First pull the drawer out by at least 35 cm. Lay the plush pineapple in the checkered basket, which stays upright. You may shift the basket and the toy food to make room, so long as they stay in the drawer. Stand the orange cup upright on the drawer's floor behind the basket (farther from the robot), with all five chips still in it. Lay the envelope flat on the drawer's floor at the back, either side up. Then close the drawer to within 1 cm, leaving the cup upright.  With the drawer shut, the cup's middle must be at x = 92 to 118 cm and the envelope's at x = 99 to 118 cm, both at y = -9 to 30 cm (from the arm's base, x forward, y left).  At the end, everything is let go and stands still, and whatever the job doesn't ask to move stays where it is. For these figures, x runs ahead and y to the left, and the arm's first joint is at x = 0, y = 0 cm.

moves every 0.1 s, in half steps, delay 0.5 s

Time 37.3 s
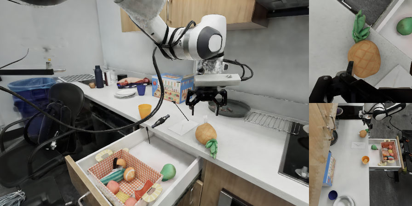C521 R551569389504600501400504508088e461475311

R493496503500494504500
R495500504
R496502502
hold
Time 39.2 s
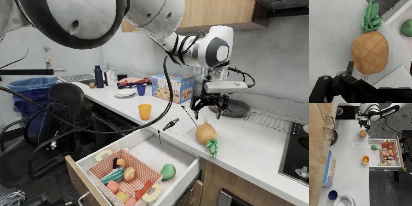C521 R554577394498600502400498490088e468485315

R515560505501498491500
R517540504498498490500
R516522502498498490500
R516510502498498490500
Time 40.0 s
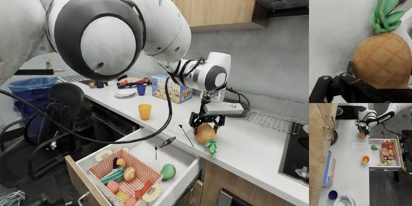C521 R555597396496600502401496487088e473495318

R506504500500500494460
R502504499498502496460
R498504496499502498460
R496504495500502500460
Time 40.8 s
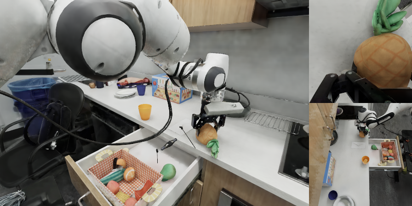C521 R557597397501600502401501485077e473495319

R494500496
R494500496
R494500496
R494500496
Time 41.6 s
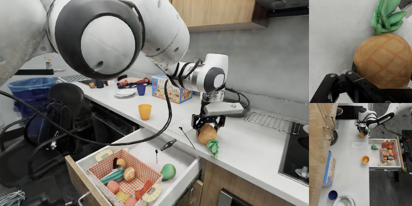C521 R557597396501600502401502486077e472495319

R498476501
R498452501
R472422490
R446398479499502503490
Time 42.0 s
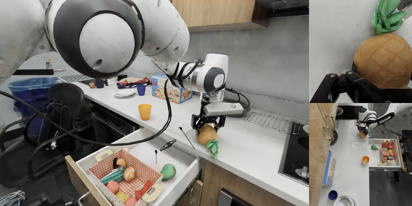C521 R557597396501600502401501486077e472494319

R394412460499504503490
R351436443499506503490
R321464429499508503490
R309482421500510500490
R307488416502510499490
R310486414504510498490
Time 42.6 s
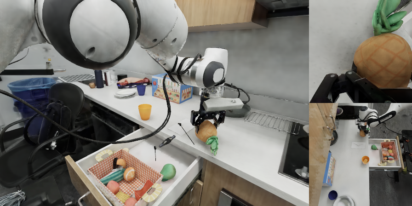C521 R554591395502600502401502486077e470489317

R314480417503510497490
R320478421505510496490
R326478425504510494490
R330482430506510493490
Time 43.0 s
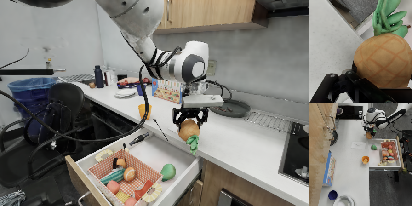C521 R531588388499600500401499489077e458472310

R357512443506508493490
R379540455506508493490
R426572479506506493490
R461594499507504495490
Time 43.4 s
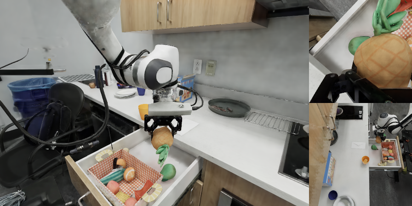C521 R500590375498600499400498493077e439458302

R494608518507502497490
R510620530506500500490
R518622538507500501490
R521620541
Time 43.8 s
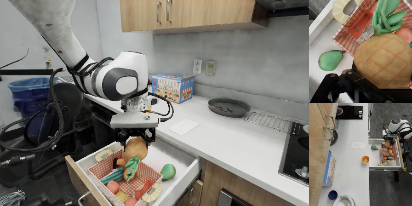C521 R480596365499600499400499496077e428453298

R527602543
R530586546
R528576542
R528570540
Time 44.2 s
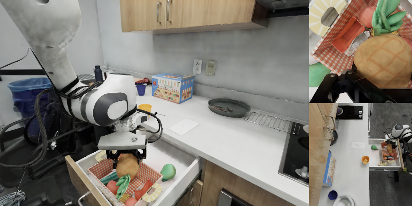C521 R474611360501600500400501497077e435456302

R527554539
R527538539
R528524536501500497514
R530514535502500495512
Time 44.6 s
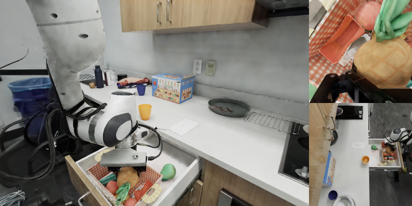C521 R474624361500600501400500497077e446463309

R529510533502500495512
R526508530503500497506
R523504523
R517500515
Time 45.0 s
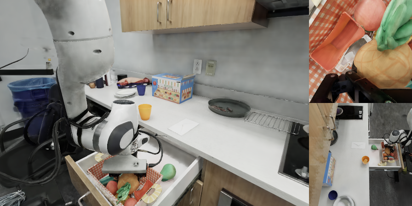C521 R474631361499600501400499497076e450468314

R510498504
R504496498
R500496496
R498496494
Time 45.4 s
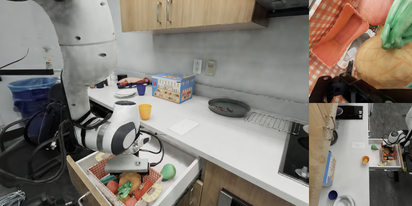C521 R476632365500600502400500497088e451470316

R498496494
R498496494
R498496494
R498496494
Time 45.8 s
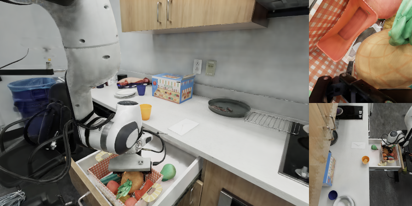C521 R477633366501600502400501498088e452471317

R498496494
R498496494
R497494497
R497494499
R497494499
R498494501
R498494501
R498496501
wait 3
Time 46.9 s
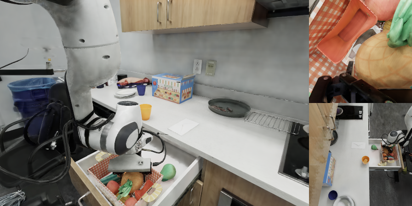C521 R477633366501600502400501498088e452471316

hold
R500478500
R500454500
R501412497
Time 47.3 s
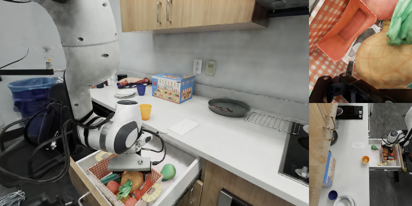C521 R477632366501600502400501497088e451470316

R501376493
R501350493
R500334489
R510334504
R524340522501502497500
R553374560506502498487
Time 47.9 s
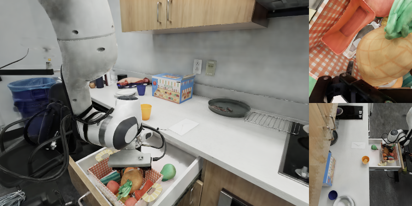C521 R477626367500600503400500497088e449466312

R580404594511502500487
R601444623515504505481
R615476641516504508491
R623500655517504510482
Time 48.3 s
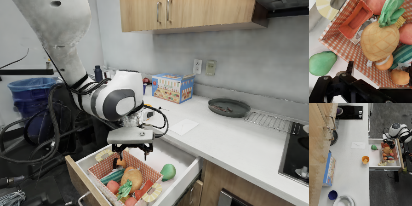C521 R479604368500600503400501497088e435456301

R630514660515504511491
R635522663515504511484
R635524663513502510492
R631532658510502509490
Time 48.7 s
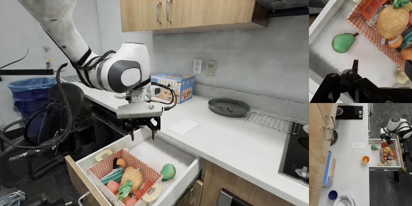C521 R490587378505600507400506498070e430454299

R627540655507502506500
R618552644504500505500
R612564633
R594566610
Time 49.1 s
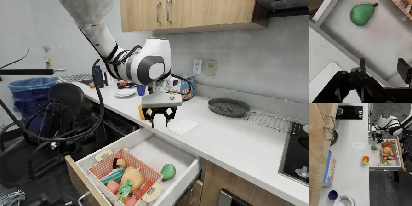C521 R507583397504599516400504500052e444461305

R578562593
R554552566
R534540544
R520532528
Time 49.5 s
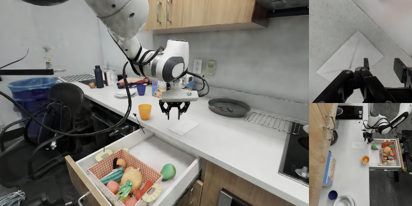C521 R523584415502598521400502500045e457474314

R514526518
R510524513
R507526512
R507524512
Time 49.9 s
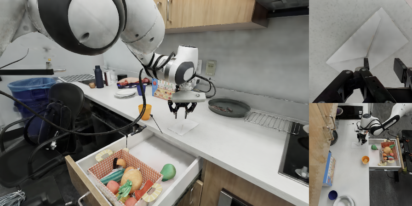C521 R532589426501598522400501500045e464486322

R506516510
R507506506
R504498500
R503494497
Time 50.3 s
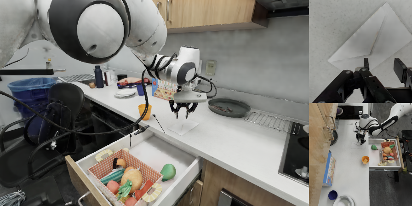C521 R534590428501598522400501500045e466489324

R498494496
R497496497
R496498495
R496498495
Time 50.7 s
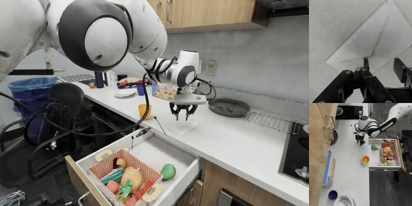C521 R534593429501598521400501500045e466493326

R496498495
R496498495
R496498495
R496498495
R496498495
R496498495
R496498495
R497498497
R497496497
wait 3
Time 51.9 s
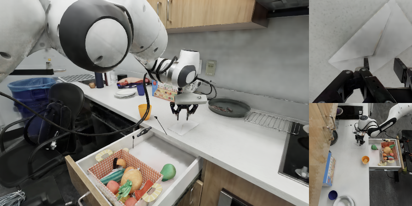C521 R535593429501598521400501500045e466493326

hold
hold
hold
R512514512504502500500
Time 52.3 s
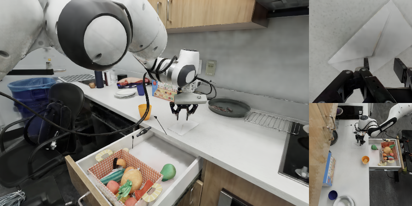C521 R535592429501598520400501500045e466492326

R524524522
R537538532509500501500
R549552545511500500500
R546558544511500500500
R541560541510498498500
R531556537508496499500
R524550536507496497500
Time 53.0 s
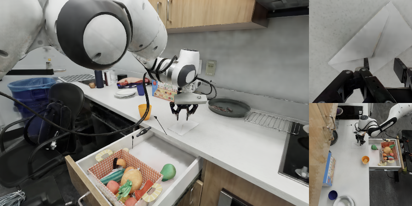C521 R535593429501598520400501501045e466493326

R520536533507494497500
R519524531507494495500
R504518509503496497500
R490518487498498496500
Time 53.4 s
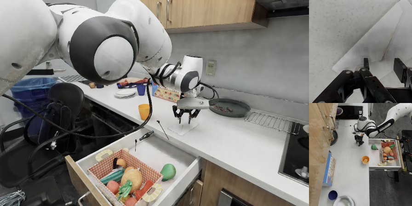C521 R538599430500598522400499503045e469498327

R473520461494498496500
R456520436490500498500
R442520414484504498500
R436520399482506499500
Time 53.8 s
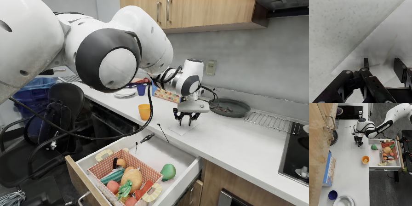C521 R539602431500597522400499503045e469501328

R441520401482506499500
R447520409486504497500
R464520435490504498500
R480520456494502496500
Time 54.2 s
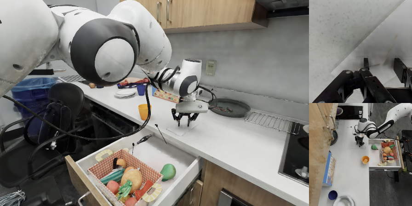C521 R536602428500598521400500503045e468497327

R491520473
R498520486
R499498487
R496478486
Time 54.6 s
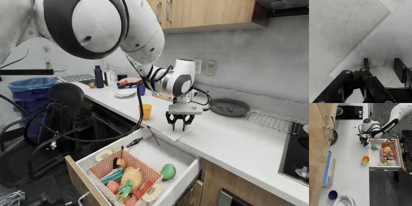C521 R528602417500599514400499505045e465488323

R490456480494496485500
R484434476490492472500
R478438474482484447500
R469448472475480430500
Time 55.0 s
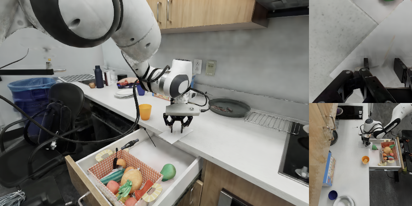C521 R526602414501599512400500506045e463484321

R458462472473476420500
R454472472474472416500
R452478468480470415500
R451482466484468416500
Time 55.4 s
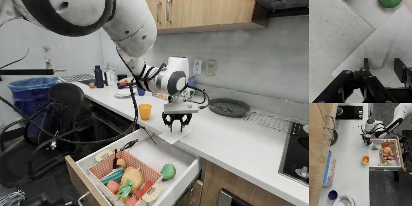C521 R525599410508599508400507503045e459480321

R445488462497466419500
R440492456506462422500
R443492457515464431500
R444490460520466440500
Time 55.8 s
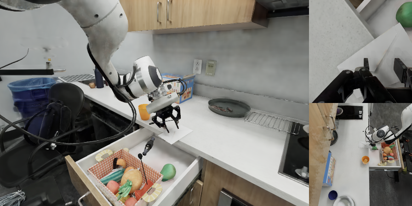C521 R520595405547588496412546487045e444471325

R457486475520474455500
R469480489518478466500
R487474505512486478500
R500470515509492485500
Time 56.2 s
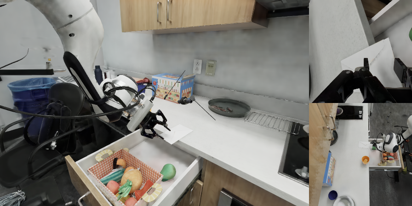C521 R510598397581558507446579470045e430468328

R507468521506496489500
R510468524505496491500
R510470524503496492500
R510472524503498492500
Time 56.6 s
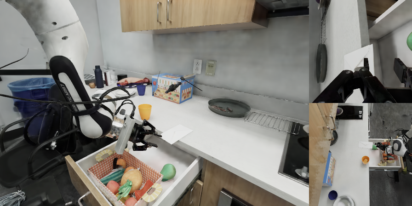C521 R504600391588543520463588471045e425467329

R507478521502498495500
R505488517
R503496512
R505500507
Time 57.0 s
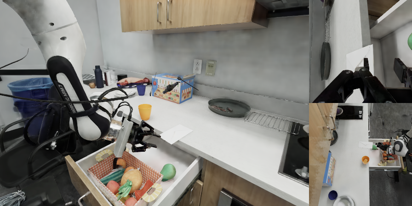C521 R503599390589540522466590472045e424467329

R504502505
R503504503
R503506501
R500506500
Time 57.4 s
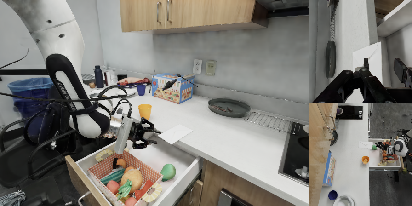C521 R504596392589538523468591473045e424466328

R500506500
R500506500
R500506500
R500506500
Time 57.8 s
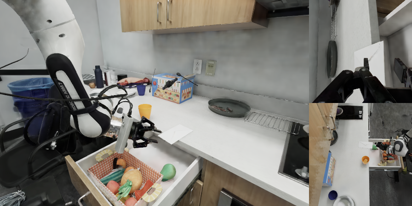C521 R504595393590538524469591473045e424466328

R501506502
R501504502
hold
hold
hold
